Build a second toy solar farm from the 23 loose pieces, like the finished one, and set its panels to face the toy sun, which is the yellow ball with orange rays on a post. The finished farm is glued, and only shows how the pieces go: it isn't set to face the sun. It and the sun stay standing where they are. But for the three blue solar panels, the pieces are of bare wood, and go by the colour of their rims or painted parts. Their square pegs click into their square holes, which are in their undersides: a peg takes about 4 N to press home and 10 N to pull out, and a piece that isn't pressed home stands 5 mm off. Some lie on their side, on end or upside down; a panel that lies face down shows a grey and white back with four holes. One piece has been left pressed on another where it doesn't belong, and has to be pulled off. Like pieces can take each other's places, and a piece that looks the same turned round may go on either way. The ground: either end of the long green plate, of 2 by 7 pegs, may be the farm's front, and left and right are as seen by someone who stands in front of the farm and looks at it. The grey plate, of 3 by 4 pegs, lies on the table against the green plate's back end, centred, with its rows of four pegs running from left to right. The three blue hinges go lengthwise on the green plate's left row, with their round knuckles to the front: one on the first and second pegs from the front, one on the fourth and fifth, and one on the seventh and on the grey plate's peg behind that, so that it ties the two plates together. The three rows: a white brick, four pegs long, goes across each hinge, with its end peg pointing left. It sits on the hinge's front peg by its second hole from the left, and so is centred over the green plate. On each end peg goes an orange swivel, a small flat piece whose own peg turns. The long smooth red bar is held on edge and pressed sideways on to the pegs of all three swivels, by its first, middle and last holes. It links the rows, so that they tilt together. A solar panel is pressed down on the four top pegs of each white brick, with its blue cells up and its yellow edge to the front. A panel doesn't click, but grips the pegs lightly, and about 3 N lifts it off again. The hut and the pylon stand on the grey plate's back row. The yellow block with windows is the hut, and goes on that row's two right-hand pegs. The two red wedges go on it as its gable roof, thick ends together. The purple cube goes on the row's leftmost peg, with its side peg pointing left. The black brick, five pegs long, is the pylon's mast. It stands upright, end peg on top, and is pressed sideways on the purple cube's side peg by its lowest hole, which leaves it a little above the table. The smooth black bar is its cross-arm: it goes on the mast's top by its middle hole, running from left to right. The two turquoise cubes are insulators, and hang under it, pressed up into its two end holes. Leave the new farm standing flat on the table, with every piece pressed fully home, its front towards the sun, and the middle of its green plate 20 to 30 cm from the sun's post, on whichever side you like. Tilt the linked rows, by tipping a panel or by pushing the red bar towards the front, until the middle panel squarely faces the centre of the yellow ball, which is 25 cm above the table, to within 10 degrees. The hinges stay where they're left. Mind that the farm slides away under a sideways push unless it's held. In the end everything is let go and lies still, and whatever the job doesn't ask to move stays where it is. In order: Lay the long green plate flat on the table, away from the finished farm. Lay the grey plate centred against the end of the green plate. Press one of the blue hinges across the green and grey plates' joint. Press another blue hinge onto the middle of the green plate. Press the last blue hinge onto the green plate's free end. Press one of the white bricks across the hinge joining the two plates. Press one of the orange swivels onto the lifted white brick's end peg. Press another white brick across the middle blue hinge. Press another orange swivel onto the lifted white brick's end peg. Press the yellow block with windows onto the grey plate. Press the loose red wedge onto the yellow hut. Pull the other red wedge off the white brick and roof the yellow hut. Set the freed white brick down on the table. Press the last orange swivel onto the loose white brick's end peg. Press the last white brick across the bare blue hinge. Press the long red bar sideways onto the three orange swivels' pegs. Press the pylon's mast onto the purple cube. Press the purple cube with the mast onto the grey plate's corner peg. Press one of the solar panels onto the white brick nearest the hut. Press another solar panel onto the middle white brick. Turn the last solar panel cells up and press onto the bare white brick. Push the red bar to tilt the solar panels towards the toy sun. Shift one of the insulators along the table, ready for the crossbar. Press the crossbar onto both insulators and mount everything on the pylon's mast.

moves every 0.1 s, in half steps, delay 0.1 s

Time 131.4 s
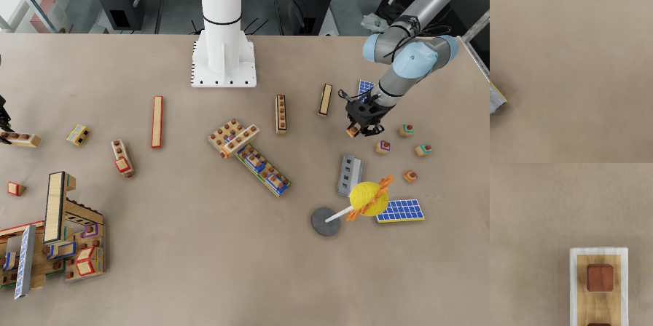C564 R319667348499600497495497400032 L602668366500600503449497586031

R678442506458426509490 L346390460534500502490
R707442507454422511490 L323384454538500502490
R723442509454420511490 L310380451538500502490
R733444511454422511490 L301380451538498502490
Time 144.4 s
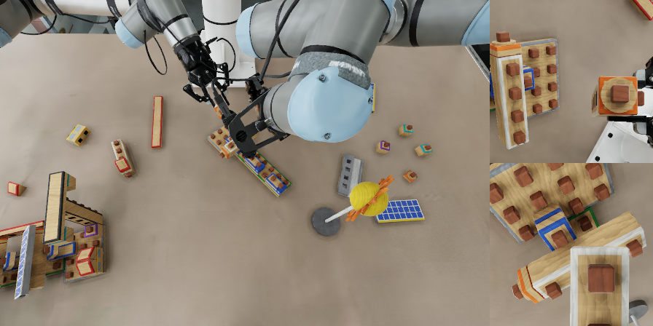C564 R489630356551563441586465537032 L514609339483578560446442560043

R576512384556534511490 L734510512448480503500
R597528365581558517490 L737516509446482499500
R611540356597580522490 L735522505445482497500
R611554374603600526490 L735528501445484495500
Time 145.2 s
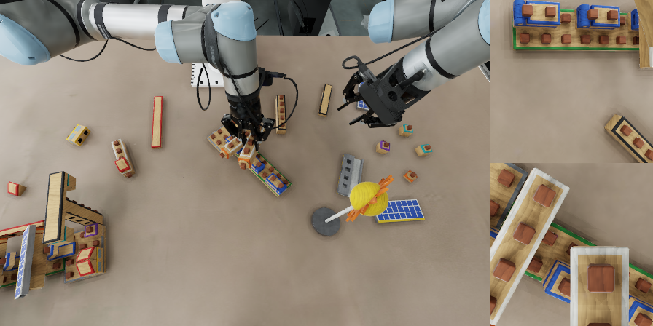C564 R511642330515596476591477465032 L570615341478596519436471571043

R540596505552584522490 L730550481455498484500
R524586513534558515490 L729556475459502484500
R514574511520536510490 L727562469463504482500
R508550507512520506490 L722570463474510482500
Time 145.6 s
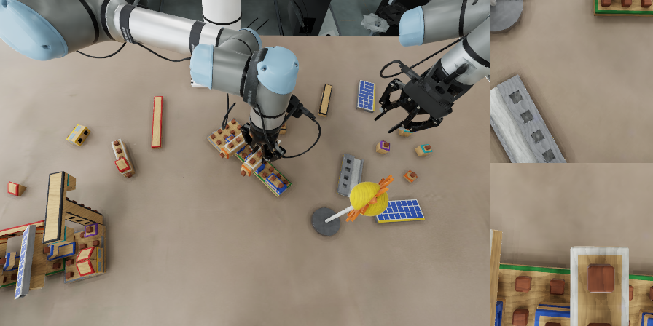C564 R516653329501600496573497431032 L597622339484599501434489575043

R504530505505510502490 L717578458482514480500
R504516505 L698580455493518481500
R504508505 L679580452502522481500
R504504505 L646576453510522484500
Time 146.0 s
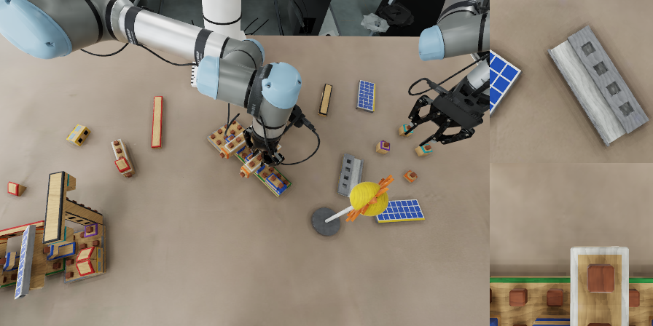C564 R516658329499600500568500427032 L622631334492599493438500578043

R504502505 L620570454513520485500
R504502505 L588556460512516488500
R502500504 L564546467511514490500
L541530478508508494500
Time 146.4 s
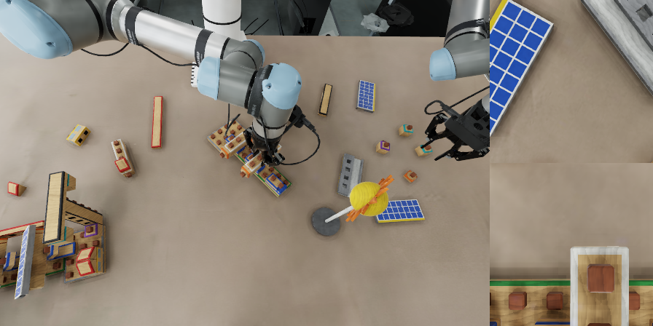C564 R517658330499600500568501427032 L638640329497600498445501584043

L525518483505506496500
L515508490
L508502494
L506500495
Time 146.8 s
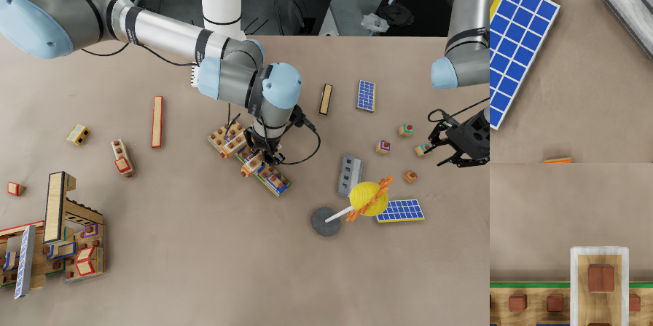C564 R517658330499600500568500427032 L641643327499600500448499585043

L505498496
L503498496
hold
R497502499
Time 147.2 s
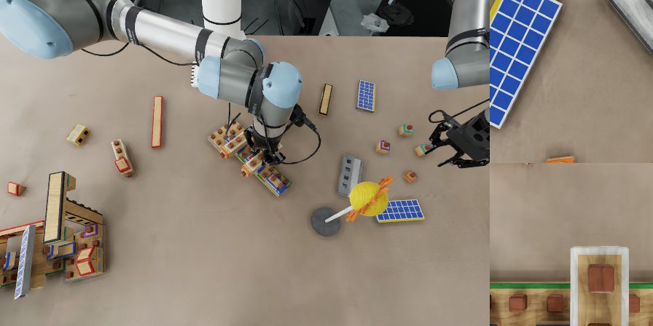C564 R517658330499600500568500427032 L642643327500600500448500585043

R499502498
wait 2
R499504498
R499504498
R502506499
R502504499
R500506500
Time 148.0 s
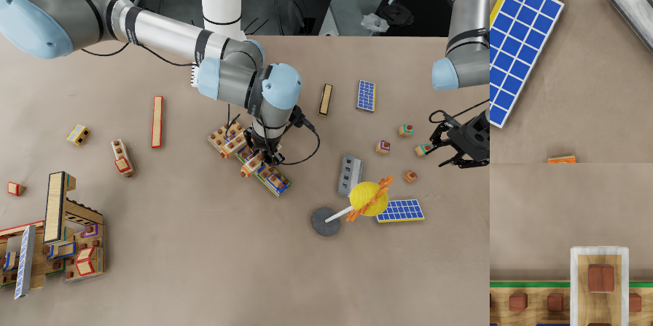C564 R517658330499600500568501427032 L642643326500600500448500585043

R502506499
R502506499
R503506501
R503506501
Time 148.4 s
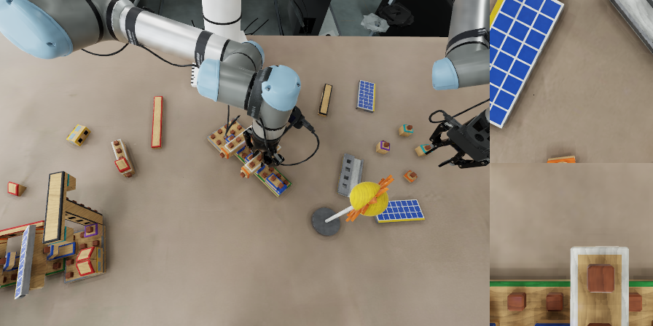C564 R516659330499600500568501427032 L642642326500600500448500585043

R504506503
R504504503
R502504504
R502506504
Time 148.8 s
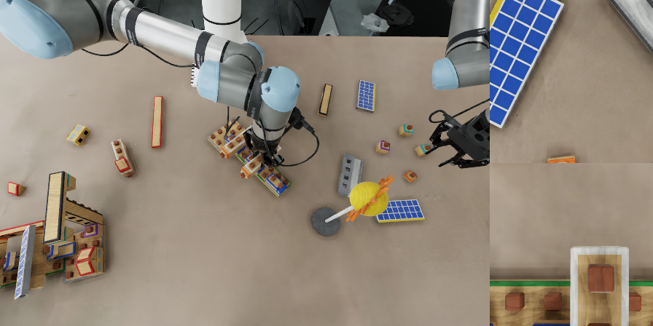C564 R517660329499600500568500427032 L642642326500600500448500585043

R500500500
hold
R498498501
R498496501
R498496501
R499494503
R501492502
R502490504
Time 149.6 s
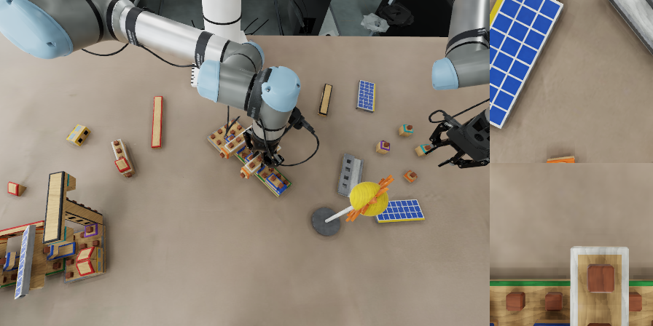C564 R516659330499600500568501427032 L642643327500600500448500585043

R502490504
R502492504
R501494502
R501496502
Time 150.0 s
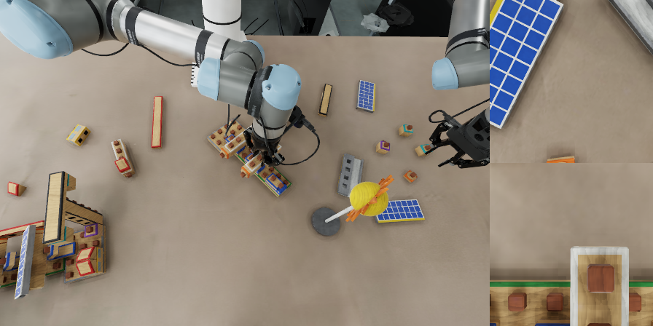C564 R517659330499600500568501427032 L642643327500600500448500585043

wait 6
R500502500500498500490
R500504500
R500506500
R502508499
R500510500
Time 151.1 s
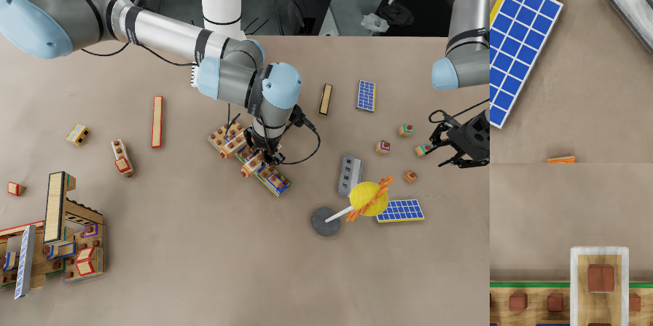C564 R517658330499600500568500427032 L642643327500600500448500585043

R500510500
R501508502
R501508502
R501508502
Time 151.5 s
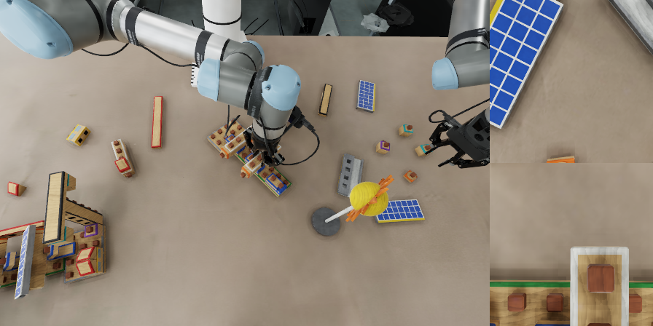C564 R517659330499600500569500427032 L642643327500600500448500585043

R500508500
R500508500
R500508500
R500506500
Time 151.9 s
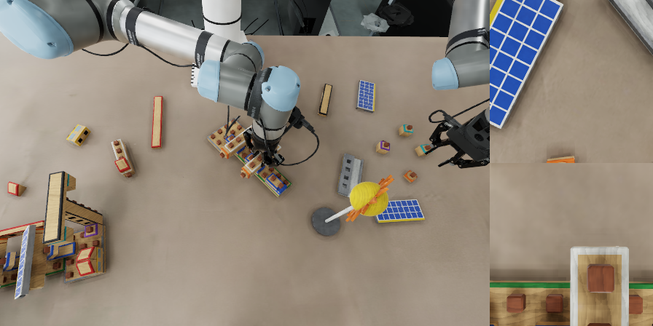C564 R517660330499600500569500427032 L642643327500600500448500585043

R501506502
R501508502
R501508502
R501506502
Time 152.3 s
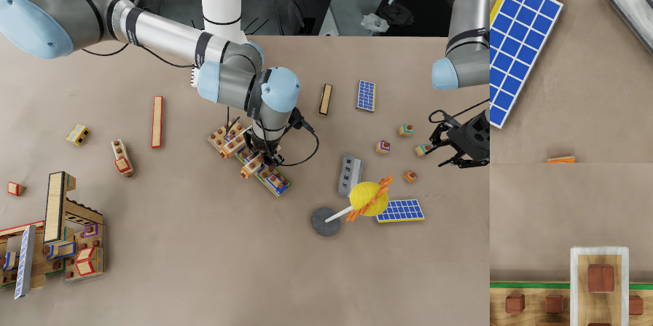C564 R517660330499600500569500427032 L642643327500600500448500585043

R503504501
hold
hold
hold
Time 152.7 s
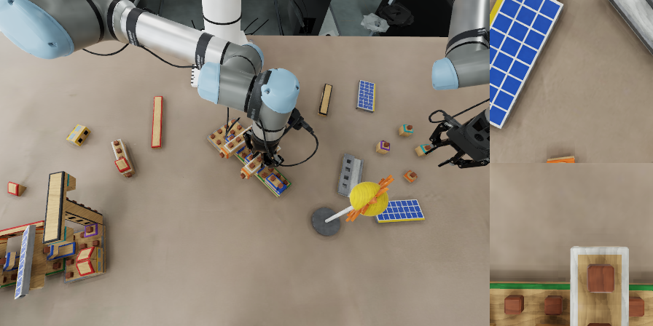C564 R517661330499600500569500427032 L642643327500600500448500585043

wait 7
R498502501
R498506501
R498508501
R498510501
R496510500
R496512500
R494512501
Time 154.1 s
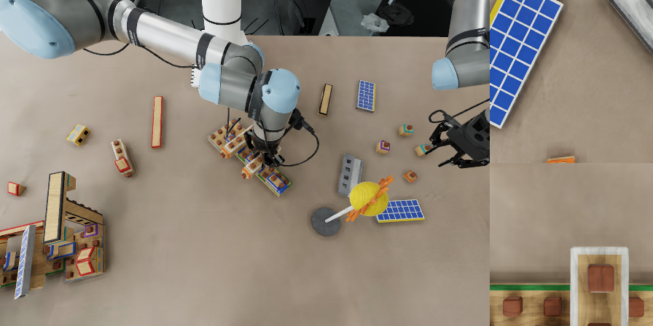C564 R517662330500600500569500427032 L642643327500600500448500585043

R494512501
R492512502
R491512500502500504490
R489512501
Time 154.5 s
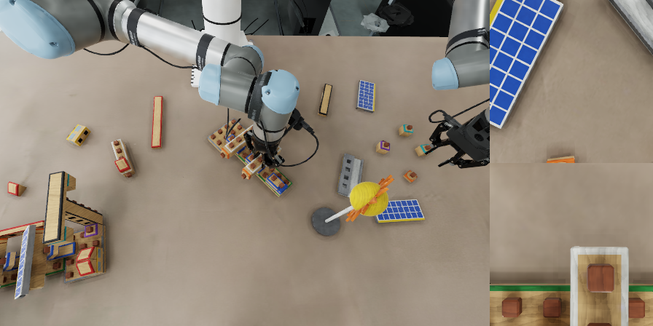C564 R517662330500600500569500428032 L642643327500600500448500585043

R489512501
R500500500500500500490
hold
R500498500
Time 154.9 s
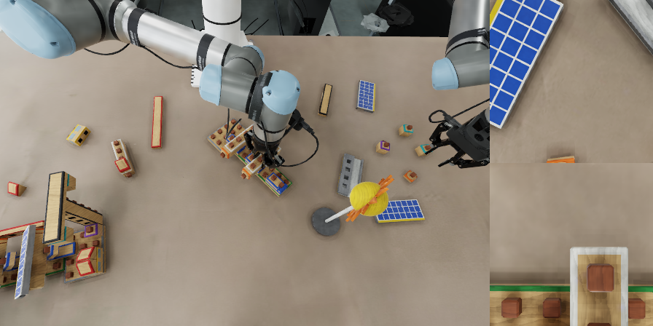C564 R517662330499600500569500428032 L642643327500600500448500585043

R498496501
R498496501
R496496500
R495496498
R495496498
R495496498
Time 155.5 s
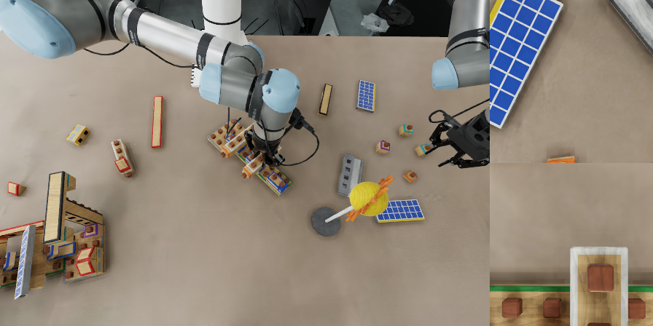C564 R518662331500600500569500428032 L642643327500600500448500585043

R495496498
R495498498
R496498495
R496500495
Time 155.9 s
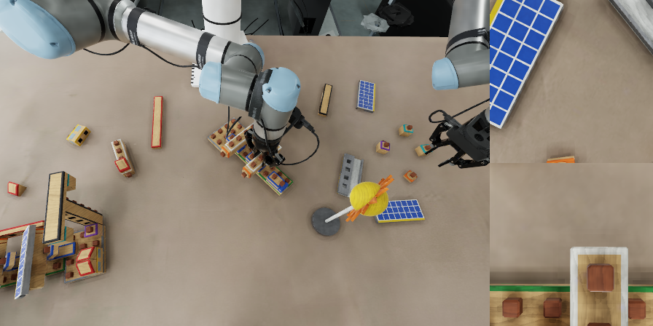C564 R518661331500600500569500428032 L642643327500600500448500585043

R496500495
R496500495
R496500495
R496500497
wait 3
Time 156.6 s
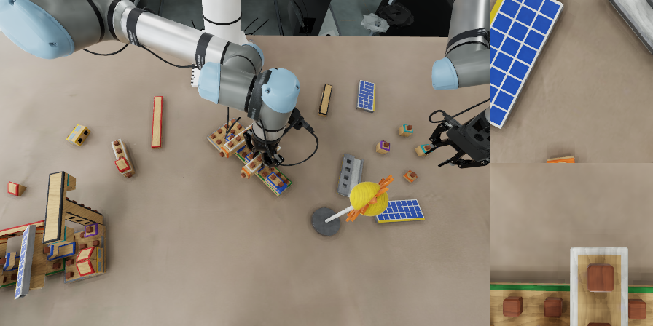C564 R517661330499600500569500427032 L642643327500600500448500585043

hold
R500504500
R500508500
R500508500
R500508500
R501508502500500500514
R501506502500500500511
R501504502500500500511
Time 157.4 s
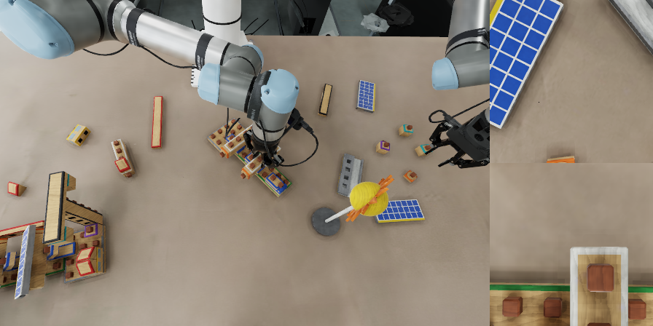C564 R517662330500600500569500428032 L642643327500600500448500585043

R501502502500500500511
R502480504501500502511
R502458504
R499438503501502502539
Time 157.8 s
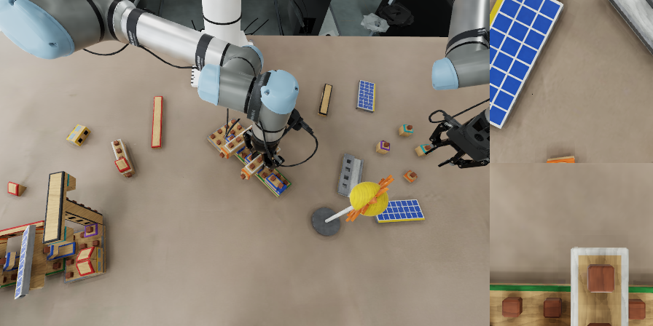C564 R517662330499600500569500427043 L642643327500600500448500585043

R501420502500502500539
R475426503499510498539
R448436507499518498539
R397452516500526500530
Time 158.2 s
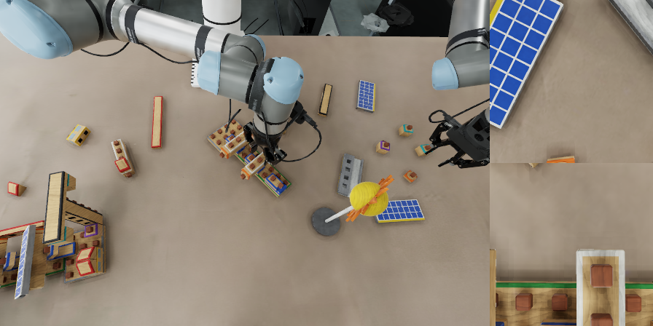C564 R516655331499600500568501427059 L642643327500600500448500585043

R354464523500534500516
R318472531500538500500
R294476536500540500500
R277480540500540500500
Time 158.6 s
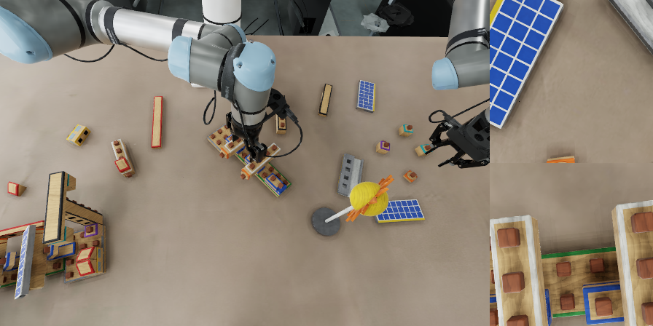C564 R501650334499600500558501419082 L642643327500600500448500585043

R269482541500540500500
R266484543500540500500
R263486542500540500500
R264486544498540501500
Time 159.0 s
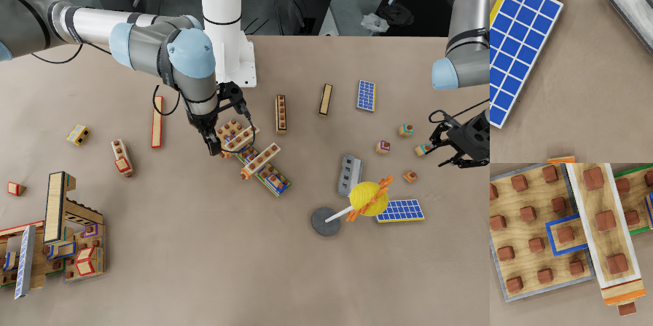C564 R474649339499600500544501410082 L642643327500600500448500585043

R262488545498540501500
R262488545500540500500
R264490544500538500500
R264490544500538500500
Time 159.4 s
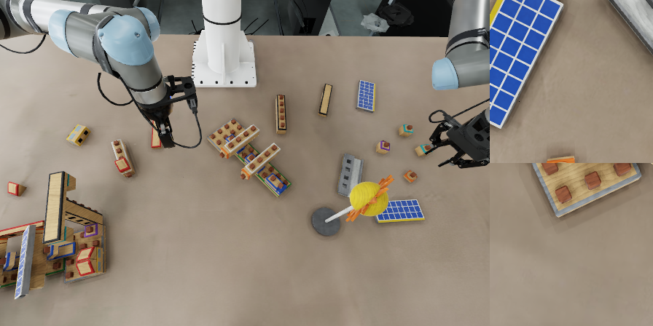C564 R446649344498600500528500404082 L642643327500600500448500585043

R264492544500538500500
R266492543499538498500
R267494545499540498500
R267496545499540498500
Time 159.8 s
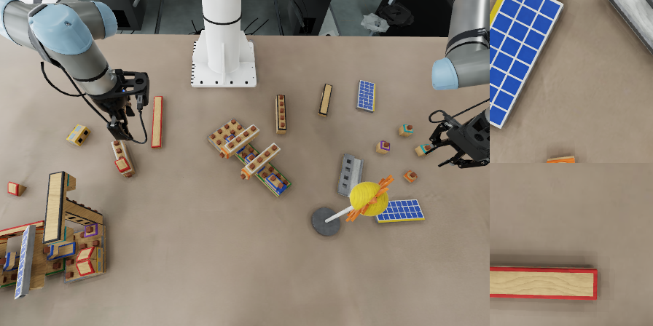C564 R417648349498600500513501401082 L642643327500600500448500585043

R267496545499540498500
R268498544499540498500
R271500545500540500500
R287502542500540500500
